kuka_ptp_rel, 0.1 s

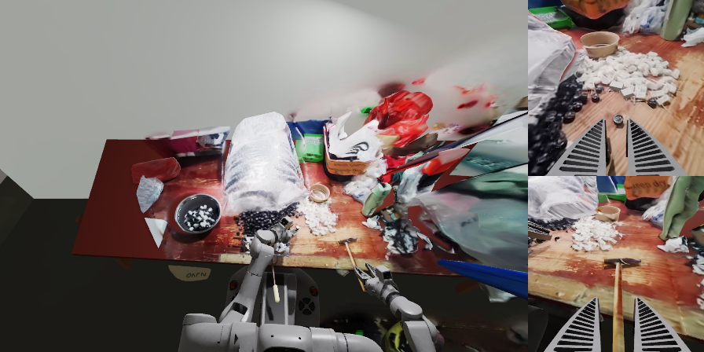R joints -144 -38 45 -136 46 -40 16, 392 -390 80, 74 20 -64, 26 -97 0, 50. L joints 77 -12 19 -102 40 56 -46, 597 -83 33, 57 -50 -65, -67 -75 -1, 29. Camera -95 59 1326, 62 2 -78, 7 -100 2

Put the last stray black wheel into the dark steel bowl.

R: GRIP(52.1)
L: PTP_REL {A1 -0.37, A2 -0.32, A3 -0.33, A4 1.59, A5 -0.32, A6 -0.99, A7 0.83}
L: GRIP(30.8)
